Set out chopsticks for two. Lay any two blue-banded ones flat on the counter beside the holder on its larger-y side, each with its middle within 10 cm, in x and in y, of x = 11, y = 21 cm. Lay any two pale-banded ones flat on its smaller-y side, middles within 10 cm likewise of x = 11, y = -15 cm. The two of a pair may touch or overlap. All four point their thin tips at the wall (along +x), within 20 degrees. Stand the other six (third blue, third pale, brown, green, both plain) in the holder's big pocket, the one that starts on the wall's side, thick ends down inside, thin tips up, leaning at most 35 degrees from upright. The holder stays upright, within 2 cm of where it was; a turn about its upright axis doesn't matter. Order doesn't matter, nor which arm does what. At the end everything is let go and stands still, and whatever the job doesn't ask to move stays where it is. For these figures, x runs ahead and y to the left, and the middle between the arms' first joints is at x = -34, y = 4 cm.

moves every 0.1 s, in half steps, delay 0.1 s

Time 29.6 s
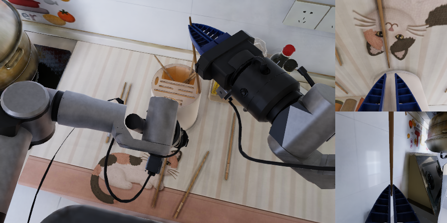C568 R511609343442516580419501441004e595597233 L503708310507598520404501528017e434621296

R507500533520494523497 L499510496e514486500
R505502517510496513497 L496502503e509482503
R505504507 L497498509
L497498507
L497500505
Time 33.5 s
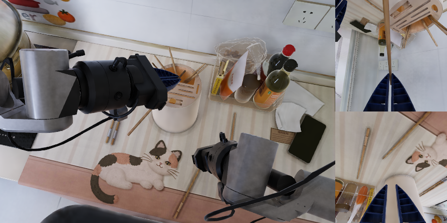C568 R528687293493594532402499481016e591610240 L507629325574553542447506585004e390594288

R474576443486554498500 L492436586527504453498
R476576443488556500500e452550540 L492438586529504453498
R481568448490552502500e457536535 L490458575525500455498
R487558458494546499500 L494470562525500457498
R491544467496536499500 L495490543519500466498
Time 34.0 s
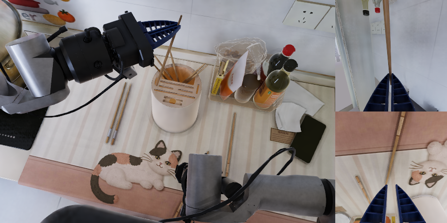C568 R521705281506597522405498533016e580624252 L506611345588506547453504588004e384611285

R492534475498526498500e470502527 L493498532512498476498
R500516490499514496500e483492519 L496498515506500487498
R502504500 L499500506
hold
hold
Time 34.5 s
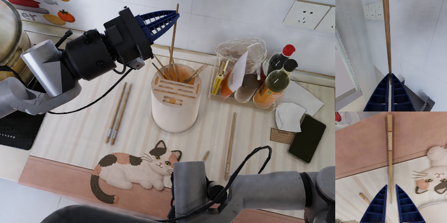C568 R520710276509598519412499548016e574626256 L505611350588489547453504588004e388628284

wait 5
R500520500 L496534499
R500540500 L493568495
R499542494 L489610496
R499534494e490488514 L487622494
R499522496e489472522 L485626494
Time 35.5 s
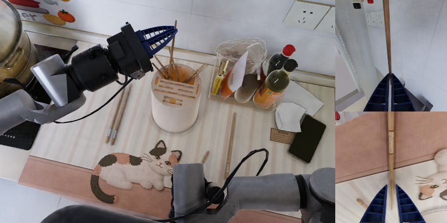C568 R520717276510598519412500548016e573628256 L504625349588488546454502589004e388637280

R503510504 L487618492
R500504502500498500484 L491592493
R498502500500500502484e492476515 L493568495
R500500500500500502494e489468520 L495532497500500500515
R500498502500498500494 L498514498498500500515
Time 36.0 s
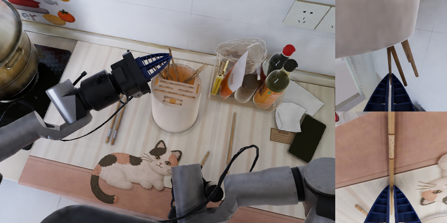C568 R520719276510598519412500548007e572622259 L502647348588489547453503588005e389647273

R505474505500498500494 L475504486497500505510
R508450511500496500494 L451504474495500509500
R536446549502486500494e528422495 L417510463491500518500
R558456582504476501494e543416479 L399518454484498527500
R584474604504478499494 L391526453482498535500
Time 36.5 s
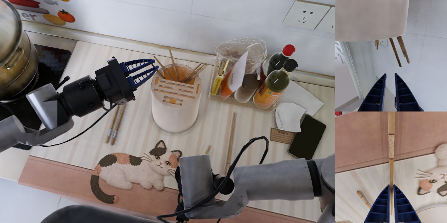C568 R524711282508598518408500539007e575613259 L490649342588500547453504588017e378639269

R588490603502480500494 L393528453480498540500
R588500601504486499494 L405528463482494539500
R582504594502488500494e517500483 L420526469482492537500
R558526569502492500494e505522493 L441522475486492529500
R538546548 L457512485492494524500
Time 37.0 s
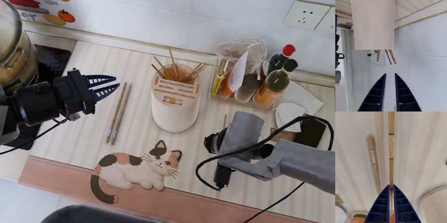C568 R545711305505598520402501520007e582605253 L466655333580535549447502585017e363607261

R513546518 L480508489494496511500
R507536507 L493500497
R498518502500498502514 L499502496
R498506500500498502511
R500472498500500500508
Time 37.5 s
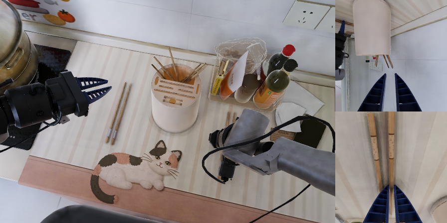C568 R548719309504598521402500519017e582609253 L461656332576542550445501583017e362600259

R503444495
R512420472
R521412442
R526430423506500501500e556456420
R524448423510500500500e551468415
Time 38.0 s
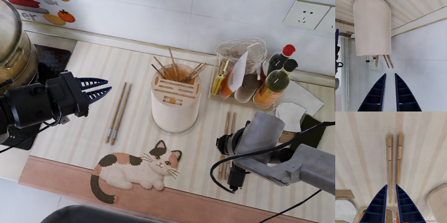C568 R552704300505598521402501519017e588601246 L462657332576542550445501583017e362599259

R517470430506502501500
R512478449
R504488475
R499496492
hold
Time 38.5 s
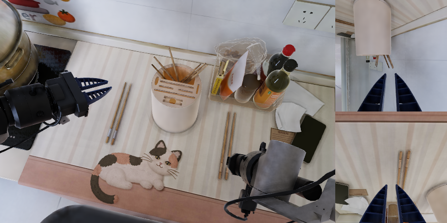C568 R556698288505597525402500520017e595596232 L462657332576542550445501583017e362599259

hold
hold
hold
hold
hold
hold
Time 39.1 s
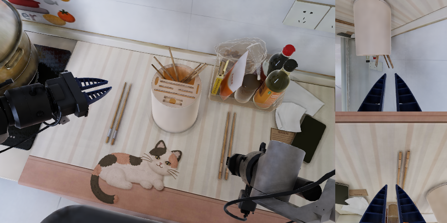C568 R555698288505597525402500520017e595596232 L462657332576542550445501583017e362599259

hold
hold
hold
hold
hold
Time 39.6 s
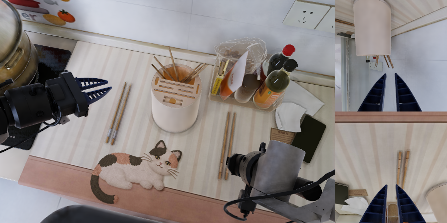C568 R555698288505597525402500520017e595596232 L462657332576542550445501583017e362599259

hold
hold
hold
hold
hold
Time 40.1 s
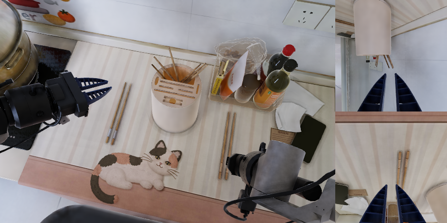C568 R555698288505597525402500520017e595596232 L462657332576542550445501583017e362599259

done
